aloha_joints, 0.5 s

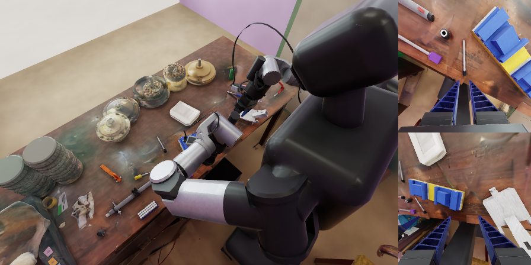R joints -20 -46 17 -118 -57 88 -41, 326 -186 93, 20 29 -94, -15 -94 -32, 67. L joints -60 36 -72 -112 47 93 -24, 293 76 54, 20 10 -98, 43 -90 0, 26. Camera 49 386 910, 37 -39 -85, -72 -69 0
[-1.040, 0.624, -1.254, -1.960, 0.816, 1.616, -0.419, 0.25, -0.344, -0.796, 0.288, -2.061, -0.988, 1.538, -0.716, 0.65]

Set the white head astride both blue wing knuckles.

[-1.083, 0.637, -1.297, -1.960, 0.845, 1.582, -0.450, 0.25, -0.310, -0.799, 0.215, -2.100, -0.992, 1.615, -0.364, 0.57]
